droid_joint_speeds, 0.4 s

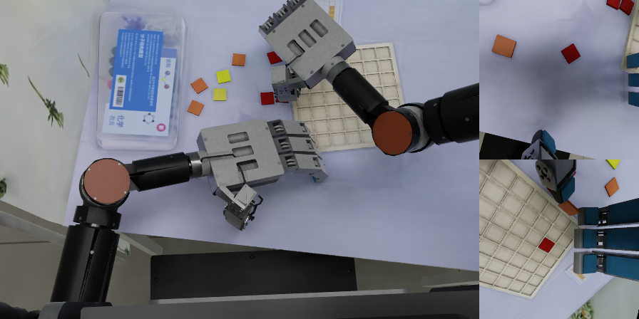R joints -27 93 132 63 -35 -57 -54, 513 -80 50, 4 -26 -96, -100 -1 -4, 11, tips -100 -69 134, -90 -97 126, -59 -104 114, -34 -119 109. L joints -83 -112 -76 94 -48 -66 -103, 270 -2 34, -13 15 -98, 70 -69 -20, 141, tips -105 37 147, -155 201 129, -125 218 128, -93 233 128. Camera 85 36 907, 28 -1 -96, -4 -100 0

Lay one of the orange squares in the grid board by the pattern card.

[0.45, -0.06, -0.89, 0.11, 0.01, -0.14, 0.91, 0.92, 0.000, 0.000, 0.000, 0.000, 0.000, 0.000, 0.000, 0.000, 0.000, 0.000, 0.000, 0.000, 0.00, 0.00, 0.00, 0.00, 0.00, 0.00, 0.00, 0.02, 0.000, 0.000, 0.000, 0.000, 0.000, 0.000, 0.000, 0.000, 0.000, 0.000, 0.000, 0.000]
